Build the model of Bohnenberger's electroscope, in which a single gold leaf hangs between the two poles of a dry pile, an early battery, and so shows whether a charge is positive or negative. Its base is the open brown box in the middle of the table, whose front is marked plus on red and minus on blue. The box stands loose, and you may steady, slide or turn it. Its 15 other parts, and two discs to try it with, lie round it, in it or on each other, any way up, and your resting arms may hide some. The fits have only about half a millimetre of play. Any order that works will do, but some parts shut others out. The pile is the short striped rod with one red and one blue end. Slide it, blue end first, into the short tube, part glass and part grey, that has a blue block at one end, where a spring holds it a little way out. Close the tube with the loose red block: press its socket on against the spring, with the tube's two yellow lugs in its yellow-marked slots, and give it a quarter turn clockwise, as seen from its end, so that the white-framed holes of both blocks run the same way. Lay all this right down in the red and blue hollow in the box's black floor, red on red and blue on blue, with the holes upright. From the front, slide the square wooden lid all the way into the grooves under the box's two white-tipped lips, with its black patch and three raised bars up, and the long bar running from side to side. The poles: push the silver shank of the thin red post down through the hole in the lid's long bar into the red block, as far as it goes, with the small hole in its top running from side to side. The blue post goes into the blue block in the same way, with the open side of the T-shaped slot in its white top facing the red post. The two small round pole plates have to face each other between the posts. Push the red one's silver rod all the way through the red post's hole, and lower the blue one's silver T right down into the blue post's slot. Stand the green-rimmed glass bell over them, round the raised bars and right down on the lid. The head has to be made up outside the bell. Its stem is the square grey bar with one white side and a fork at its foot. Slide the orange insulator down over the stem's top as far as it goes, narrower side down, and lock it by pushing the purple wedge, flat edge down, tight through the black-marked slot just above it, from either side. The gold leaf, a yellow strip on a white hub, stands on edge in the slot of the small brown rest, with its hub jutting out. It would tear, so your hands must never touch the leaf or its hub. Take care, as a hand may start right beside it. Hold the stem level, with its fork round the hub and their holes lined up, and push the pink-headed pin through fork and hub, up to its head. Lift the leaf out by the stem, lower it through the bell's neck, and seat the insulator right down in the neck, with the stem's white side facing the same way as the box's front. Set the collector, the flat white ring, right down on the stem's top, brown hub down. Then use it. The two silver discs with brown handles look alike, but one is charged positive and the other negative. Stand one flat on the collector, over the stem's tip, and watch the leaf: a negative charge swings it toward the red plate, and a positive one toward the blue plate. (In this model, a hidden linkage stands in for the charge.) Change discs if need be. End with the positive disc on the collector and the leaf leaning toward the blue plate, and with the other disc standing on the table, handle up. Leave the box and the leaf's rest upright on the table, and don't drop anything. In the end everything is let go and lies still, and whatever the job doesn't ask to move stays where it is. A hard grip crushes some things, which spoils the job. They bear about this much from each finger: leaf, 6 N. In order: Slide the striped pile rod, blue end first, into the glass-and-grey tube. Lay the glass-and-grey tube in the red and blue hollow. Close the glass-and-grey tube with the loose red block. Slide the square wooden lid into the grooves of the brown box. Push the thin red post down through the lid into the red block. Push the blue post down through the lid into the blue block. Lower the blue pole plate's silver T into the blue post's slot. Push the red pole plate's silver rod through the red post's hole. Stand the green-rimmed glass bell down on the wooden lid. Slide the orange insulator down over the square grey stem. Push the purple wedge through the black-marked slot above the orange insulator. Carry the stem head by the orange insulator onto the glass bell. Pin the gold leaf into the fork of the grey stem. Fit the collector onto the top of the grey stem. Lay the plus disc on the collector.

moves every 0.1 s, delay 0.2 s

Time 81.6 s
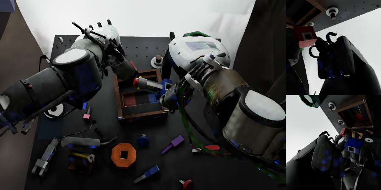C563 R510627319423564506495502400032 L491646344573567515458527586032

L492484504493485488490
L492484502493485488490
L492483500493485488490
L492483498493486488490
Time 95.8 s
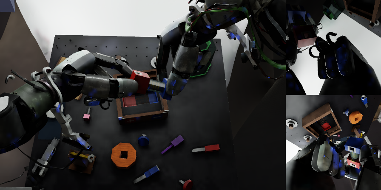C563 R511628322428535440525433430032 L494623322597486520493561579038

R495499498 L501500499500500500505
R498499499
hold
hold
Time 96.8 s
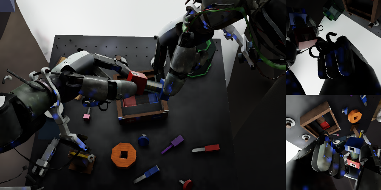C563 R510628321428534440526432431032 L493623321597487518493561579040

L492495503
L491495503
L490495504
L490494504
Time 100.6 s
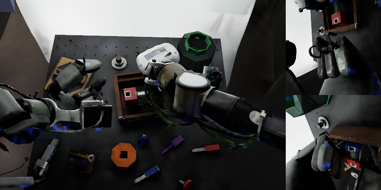C563 R505664338451586485521495402032 L476637334533507594513598489040

R501502501 L497510505486487494500
L498510505487488494500
L498510505487488494500
L497509506487487494500
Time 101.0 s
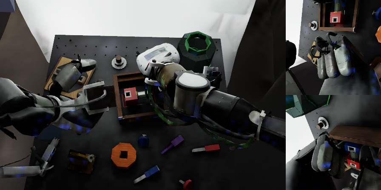C563 R505665338452586485521495402032 L474641336516523596525593474040

L498509506487487494500
L498509505487488494500
L498510505487488494500
L497510506486487495500
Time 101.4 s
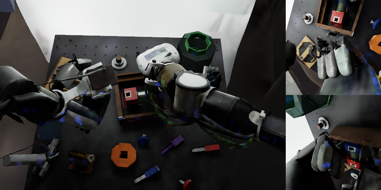C563 R505665338452586485521495402032 L472645338501540592539585463040

L497509506486487495500
L499509506487487495500
L498509506487487495500
L498509506487488495500
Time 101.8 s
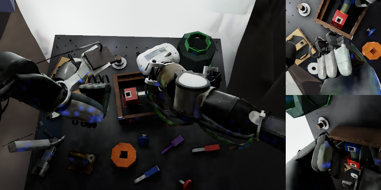C563 R505665338452586485521495402032 L469649340486559580554572457040

L498509506487487495500
L498509506487487496500
L499508505488489496500
L501506504492493497500
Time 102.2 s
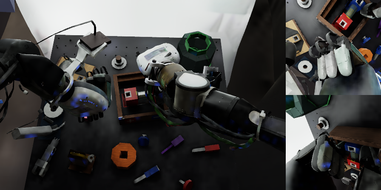C563 R505665338452586485521495402032 L468652342478571566565562456040

L500505504492493497500
L499506503491491497500
L499506503491491497500
L500505503493493498500
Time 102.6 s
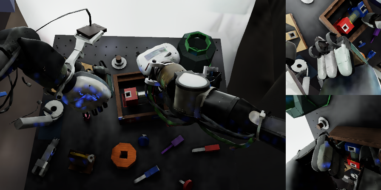C563 R505665338452586485521495402032 L467654343473580553573553457040

L501505502494494498500
L502504501496497499500
L502502500
L502502498
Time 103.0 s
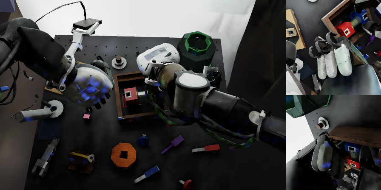C563 R505665338452586485521495402032 L466655344471585543579547461040

L502502498
L502501498
L502501499
hold
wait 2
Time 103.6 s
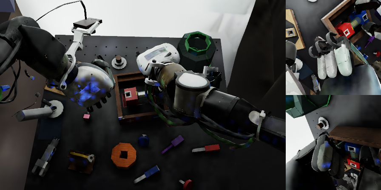C563 R505665338452586485521495402032 L466655344471586542579547460040

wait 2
R498500501500501501490
R496500503
R497500502
R498500501
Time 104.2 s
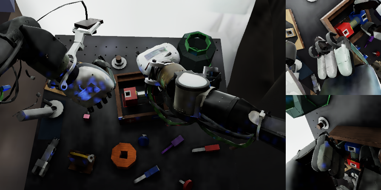C563 R505665338451586486520495402032 L467655344471586542579546460040

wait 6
R500501500
R500503500
R500505500
R500506500
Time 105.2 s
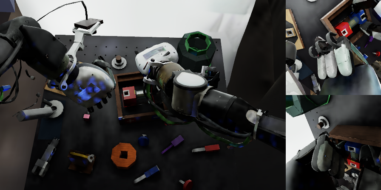C563 R504665339451586486520495402032 L467655344471586542579546460041

R500506499
R501506499
R501505500
R501503500
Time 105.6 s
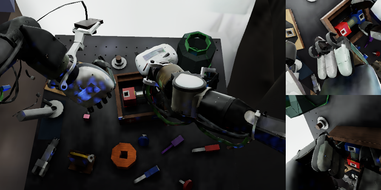C563 R504666339451586486520495402032 L467655344471586542579546460041

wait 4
R500503500
R500505500
R500505500
R500500500
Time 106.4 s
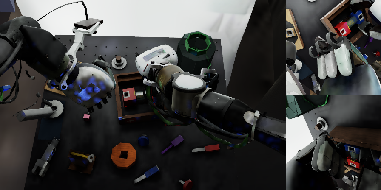C563 R504667339451586486520495402032 L467655344471586542579546460041

hold
hold
hold
R501500499
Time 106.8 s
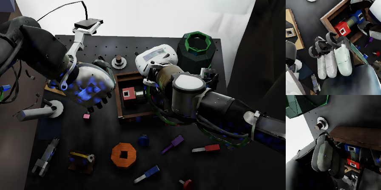C563 R504667339451586486520496402032 L467655344471586542579546460041

R502500498
R501501498
R500503499
R500505499
R501505499
R501504499
R501502499
hold
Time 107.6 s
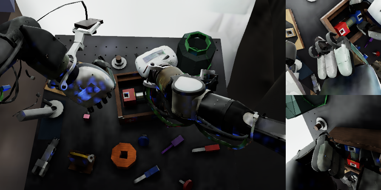C563 R504668339451586486520496402032 L467655344471586542579546460041

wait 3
R501503500
R501505500
R500504500
R500502500
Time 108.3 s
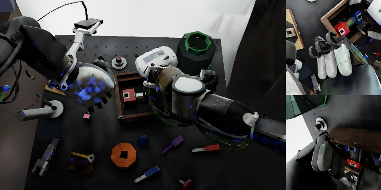C563 R504669339451586486520496402032 L467655344471586542579546460041

hold
hold
hold
R500501500
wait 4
R500501500500500500514
hold
R501501500500500500496
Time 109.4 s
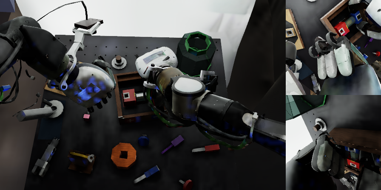C563 R504669339450586486520496402032 L467655344471586542579546460041

R501501500500500500493
hold
hold
hold
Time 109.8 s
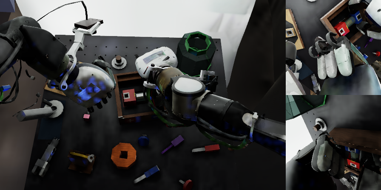C563 R504669339451586486520496402032 L467655344471586542579546460041

hold
R501501500500500500505
R501501499500500500505
hold
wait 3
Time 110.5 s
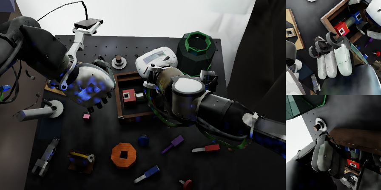C563 R504669339450586486520496402032 L467655344471586542579546460041

R501501500500500500508
R501501500500500500508
R501501499500500500511
R501500499500500500509
R501500500500500500508
R501500500500500500506
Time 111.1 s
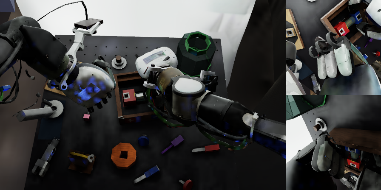C563 R504669339450586487520496402036 L467655344471586542579546460041

R501500500500500500506
R501501500500500500505
R501497499500500500505 L496500502503501502491
R501493499500500500505 L493501505505502505491
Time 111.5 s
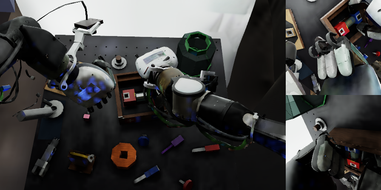C563 R504669339450586486520496402038 L467655344471586542579546460041

R500485499500501500505 L488501509509505509494
R499477498500501501505 L484500513512506512500
R503473500498504501500 L482499514513507513500
R505469503496506501500 L483498514513508513500
